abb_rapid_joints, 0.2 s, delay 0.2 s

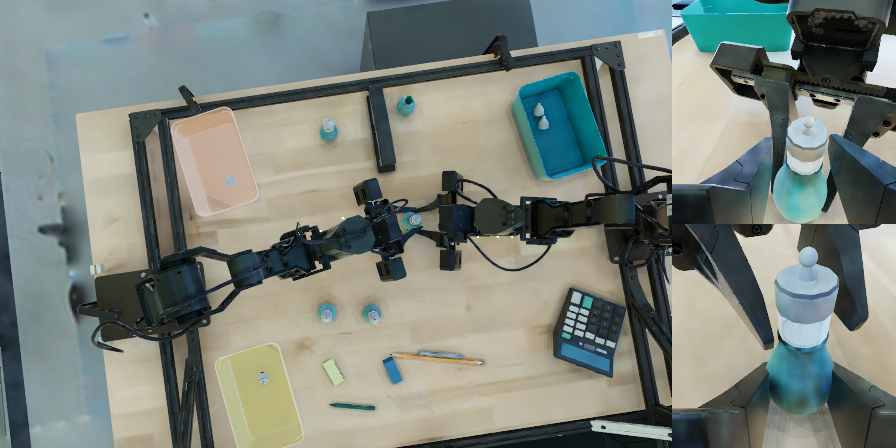R joints -9 116 32 56 1 0, 77 -31 25, 17 87 -47, 98 -19 0, 29. L joints 11 114 42 50 1 2, 77 -19 69, 14 -91 -38, -99 -14 -2, 31. Camera 34 131 1009, 6 -1 -100, -15 -99 0
T_ROB_R: MoveAbsJ [-8.5,115.9,32.3,56.3,0.8,0.0], vmax, fine, tool0;
T_ROB_R: g_MoveTo 28.5;
T_ROB_L: MoveAbsJ [10.8,114.3,42.2,50.2,1.1,2.2], vmax, fine, tool0;
T_ROB_L: g_MoveTo 30.6;

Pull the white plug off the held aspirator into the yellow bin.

T_ROB_R: g_MoveTo 15.2;
T_ROB_L: MoveAbsJ [10.8,110.9,42.7,46.2,1.1,2.2], vmax, fine, tool0;
T_ROB_L: g_MoveTo 27.9;
